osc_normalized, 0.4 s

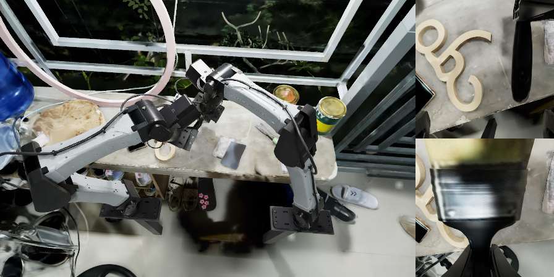R 291 70 171, 11 27 -96, -36 -89 -29, 15. L 203 140 215, 51 -2 -86, -32 -93 -17, 88. Camera -182 16 845, 50 3 -86, 7 -100 0

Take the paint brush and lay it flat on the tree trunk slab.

[0.000, 0.000, 0.000, 0.000, 0.000, 0.000, 1.00, -0.111, -0.241, -0.004, 0.082, -0.159, -0.203, -0.79]
